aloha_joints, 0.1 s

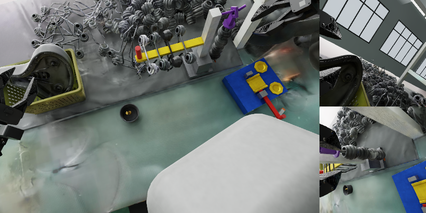R joints -80 -78 79 -87 141 -16 -68, 492 -373 304, 21 59 -78, -96 29 -3, 42. L joints 88 121 24 -57 28 -59 45, 566 388 265, 85 -52 -4, -31 -44 -84, 58. Camera 152 58 894, 27 -9 -96, -30 -95 0
[1.540, 2.117, 0.426, -0.994, 0.480, -1.032, 0.783, 0.63, -1.392, -1.363, 1.376, -1.526, 2.453, -0.279, -1.179, 0.45]

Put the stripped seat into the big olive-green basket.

[1.523, 2.097, 0.412, -1.022, 0.455, -1.023, 0.787, 0.65, -1.392, -1.363, 1.376, -1.526, 2.453, -0.279, -1.179, 0.45]
